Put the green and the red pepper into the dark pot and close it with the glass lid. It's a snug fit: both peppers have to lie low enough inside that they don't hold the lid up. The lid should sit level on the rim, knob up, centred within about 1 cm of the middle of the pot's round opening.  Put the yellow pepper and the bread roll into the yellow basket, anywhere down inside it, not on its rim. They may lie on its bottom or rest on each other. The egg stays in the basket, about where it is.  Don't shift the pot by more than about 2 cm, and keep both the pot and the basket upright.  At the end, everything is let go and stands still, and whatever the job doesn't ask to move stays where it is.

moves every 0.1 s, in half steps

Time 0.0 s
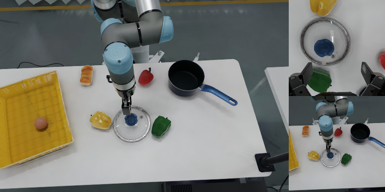C564 R479685332501600501499501400088

R477514494500508500500
R452528490500514500500
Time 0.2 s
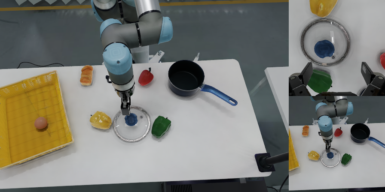C564 R478686332501600501498501400088

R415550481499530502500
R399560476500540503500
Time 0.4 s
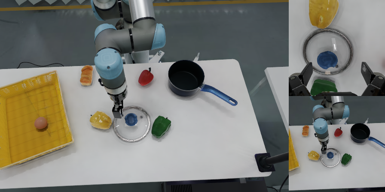C564 R469691330501600500487501401088

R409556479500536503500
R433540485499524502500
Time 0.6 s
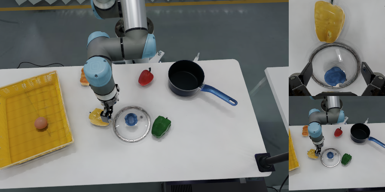C564 R460696328500600501476501403088

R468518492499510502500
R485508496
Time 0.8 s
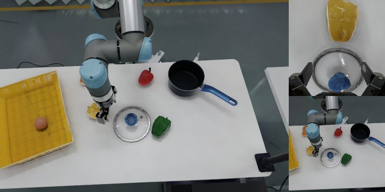C564 R458698327500600500472500404088

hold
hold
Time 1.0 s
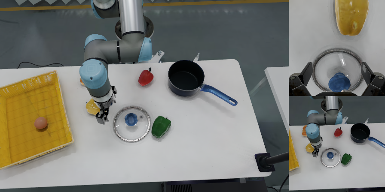C564 R457698327500600500472500404088

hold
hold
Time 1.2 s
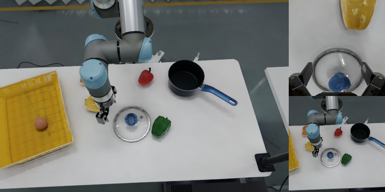C564 R457698327500600500472500404088

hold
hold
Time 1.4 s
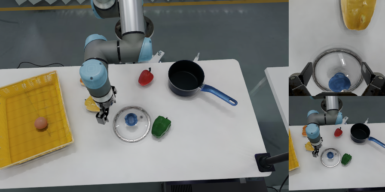C564 R458698327500600500472500404088

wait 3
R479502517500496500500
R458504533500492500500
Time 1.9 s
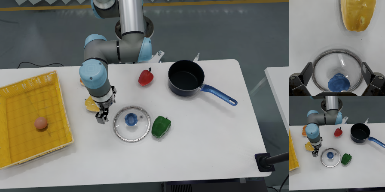C564 R456698329500600501474500403088

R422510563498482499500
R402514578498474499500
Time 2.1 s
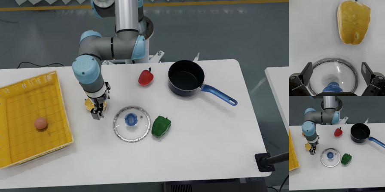C564 R448699334500600500480500402088

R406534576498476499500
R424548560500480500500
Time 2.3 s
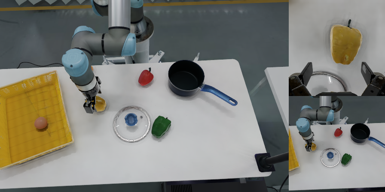C564 R440703341500600500488500401088

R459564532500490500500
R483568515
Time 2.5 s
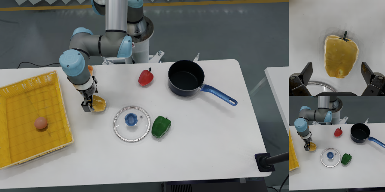C564 R436708344500600500491500400088

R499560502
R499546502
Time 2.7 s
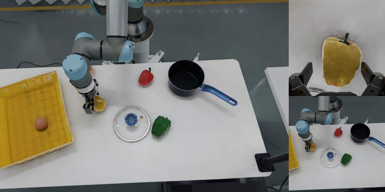C564 R436714344500600500491500400088

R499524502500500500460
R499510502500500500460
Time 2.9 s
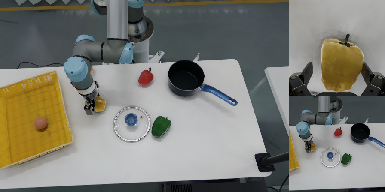C564 R436716344500600500491500400087

R499502502500500500460
R499500502500500500460
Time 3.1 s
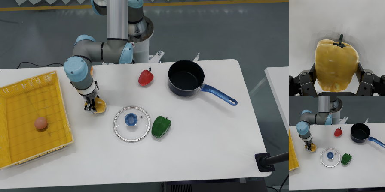C564 R436716344500600500491500400067

R500502503500500500460
R500502503500500500460
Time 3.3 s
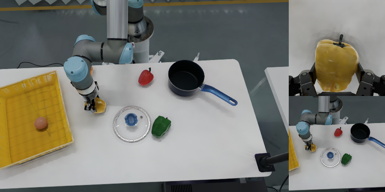C564 R436716344500600500491500400067

R499476502500500500460
R497452503
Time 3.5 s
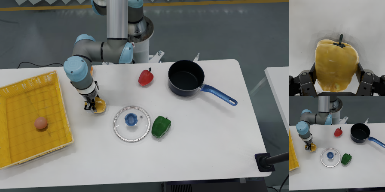C564 R436714344500600500491500400067

R480406502
R462380503
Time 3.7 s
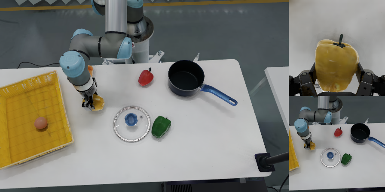C564 R436709344500600501491501400067

R421380506
R396400509
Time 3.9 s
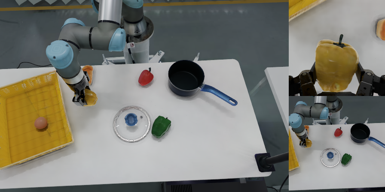C564 R427695345500600500491500400067

R365438512
R356460513
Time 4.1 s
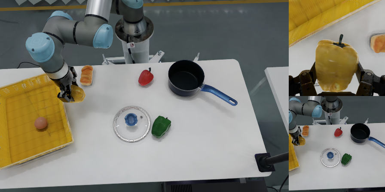C564 R415689346500600500491500400067

R348492514
R351504514
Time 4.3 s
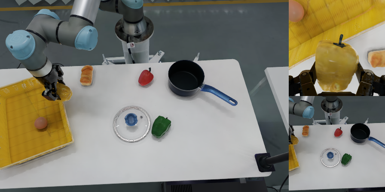C564 R401688347500600500491500400067

R355530515
R358546514
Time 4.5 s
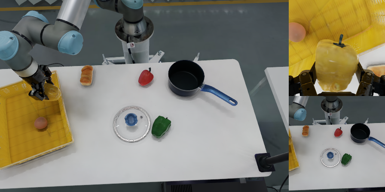C564 R388691348500600500491500400067

R389574511
R414588508
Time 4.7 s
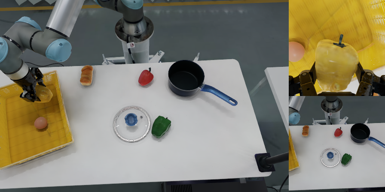C564 R377698349500600500491500400067

R457586506
R476572504
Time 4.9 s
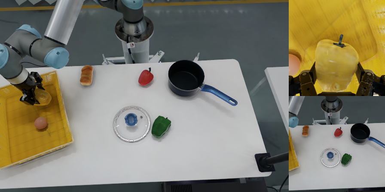C564 R374706349500600500491500400067

R496550502
R499540502
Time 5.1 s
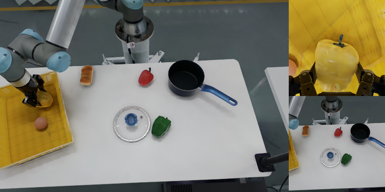C564 R373710349500600500491500400067

R499520502500500500518
R499510502500500500518
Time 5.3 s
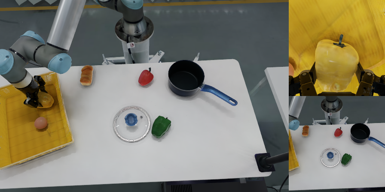C564 R373712349500600500491500400070

R499502502500500500518
R499502502500500500513
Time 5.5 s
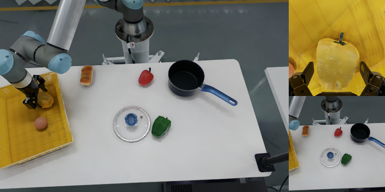C564 R373712349500600500491500400085

hold
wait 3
R500484500
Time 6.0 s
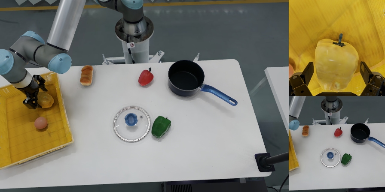C564 R373712350500600500491500400085

R500468500
R505444504
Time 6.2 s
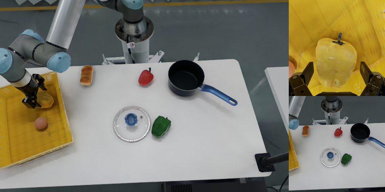C564 R373709350500600500491501400085

R509430508500504500500
R541430533500530500500
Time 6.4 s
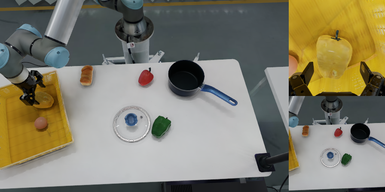C564 R375703351500600501488501401085

R568438552500554500500
R586456569500576500500
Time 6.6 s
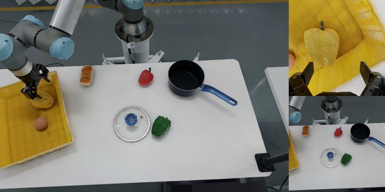C564 R381698357500600501469501405085

R584470568499582502500
R581484565499586502500
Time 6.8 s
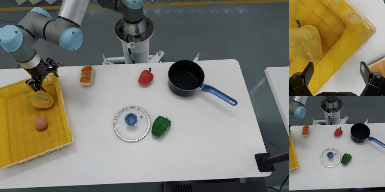C564 R389696363500600501445501417085

R578488563499586502500
R576494561500588500500
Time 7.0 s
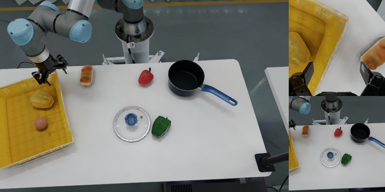C564 R396695369500600501424501435085

R578496563498588499500
R584508568498586499500
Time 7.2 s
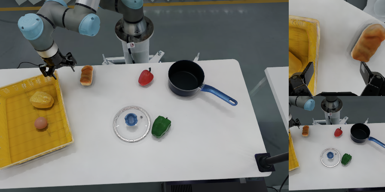C564 R403696375500600501409501459085

R591516573499586502500
R583542566500566500500
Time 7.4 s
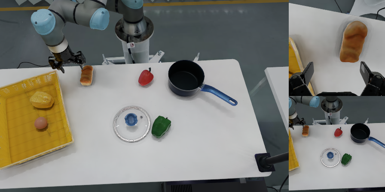C564 R411698382500600501401500485085

R570560556500544500500
R541564533500518500500
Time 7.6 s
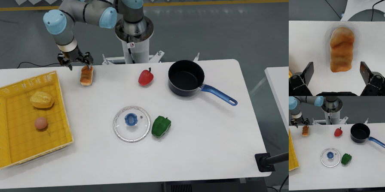C564 R417704387501600501400501497085

R522550515500508500500
R504526501
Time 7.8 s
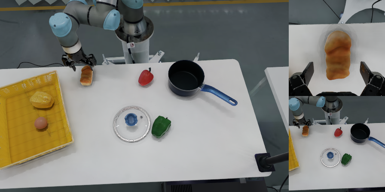C564 R419708388500600501400500499085

R504512501
hold
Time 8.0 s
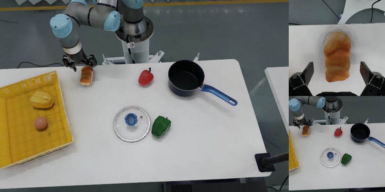C564 R419709388500600501400500499085

hold
R501516498
R504532498499502502500
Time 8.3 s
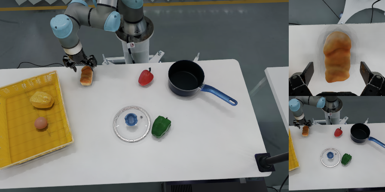C564 R419711388500600500400500499085

R503544500
R503542500
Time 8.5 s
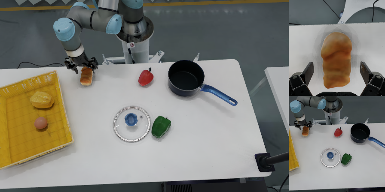C564 R419714388500600500400500500085

R500536500
R500530500
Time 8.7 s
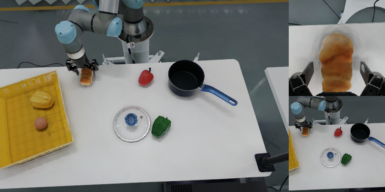C564 R419717388500600500400500500085

R500516500500500500460
R500508500500500500460
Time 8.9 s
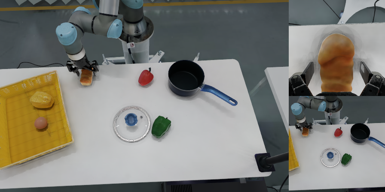C564 R419719388500600500400500500084

R500500500500500500460
R500500500500500500460
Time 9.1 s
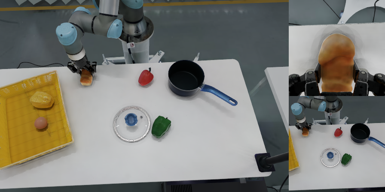C564 R419719388500600500400500500054

R500500500500500500460
R500500500500500500460
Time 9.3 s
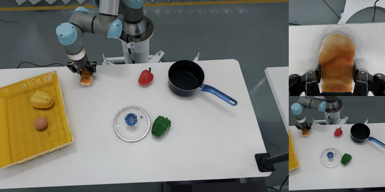C564 R419719388500600500400500500054

R500500500500500500460
R500474500500500500460
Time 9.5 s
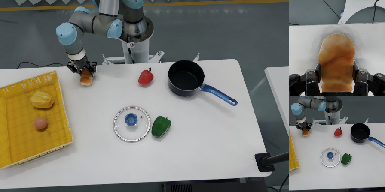C564 R419719388500600500400500500054

R498450499
R484406485
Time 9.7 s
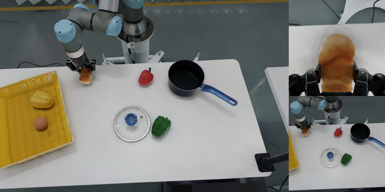C564 R419714388500600501400500500054

R468382472
R438378450
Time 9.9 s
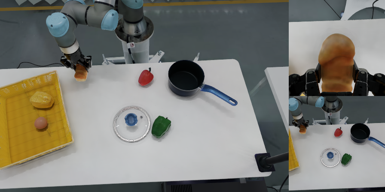C564 R417705386500600500400500500054

R417396434
R396424419
